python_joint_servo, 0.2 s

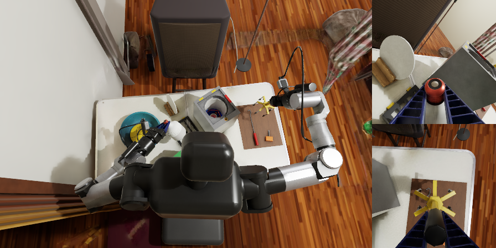R joints -37 -87 26 -86 -94 63 -95, 463 -429 289, 46 17 -87, 25 -97 -6, 22. L joints 11 58 -33 -119 69 -13 85, 354 151 211, 82 -54 -19, -32 -71 63, 26. Camera -45 28 1403, 31 1 -95, 2 -100 -1
right.servo_j([-0.650, -1.512, 0.448, -1.507, -1.645, 1.104, -1.666])
right.gripper.move(0.022)
left.servo_j([0.199, 1.009, -0.572, -2.076, 1.212, -0.227, 1.479])
left.gripper.move(0.026)

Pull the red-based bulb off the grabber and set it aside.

right.servo_j([-0.658, -1.485, 0.478, -1.481, -1.598, 1.102, -1.631])
right.gripper.move(0.000)
left.servo_j([0.186, 1.044, -0.617, -2.069, 1.164, -0.266, 1.476])
left.gripper.move(0.000)
